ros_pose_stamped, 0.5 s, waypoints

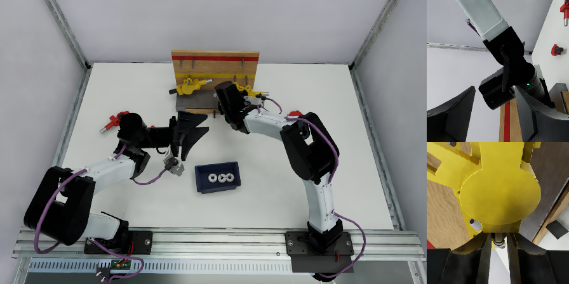R 503 -14 102, 86 -3 -51, -51 -5 -86, 17. L 271 45 255, 2 -100 6, -6 -6 -100, 54. Camera -174 16 938, 50 0 -87, 1 -100 0
right_pose: {position: {x: 0.5031, y: -0.0139, z: 0.1025}, orientation: {x: -0.622, y: 0.605, z: -0.368, w: 0.333}}
right_gripper: {position: 0.0168}
left_pose: {position: {x: 0.2713, y: 0.0454, z: 0.2546}, orientation: {x: 0.029, y: -0.686, z: 0.727, w: 0.014}}
left_gripper: {position: 0.0538}

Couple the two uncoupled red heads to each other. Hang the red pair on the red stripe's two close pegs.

right_pose: {position: {x: 0.5172, y: -0.0140, z: 0.0942}, orientation: {x: -0.578, y: 0.557, z: -0.441, w: 0.402}}
right_gripper: {position: 0.0000}
left_pose: {position: {x: 0.2714, y: 0.0453, z: 0.2547}, orientation: {x: 0.030, y: -0.686, z: 0.727, w: 0.014}}
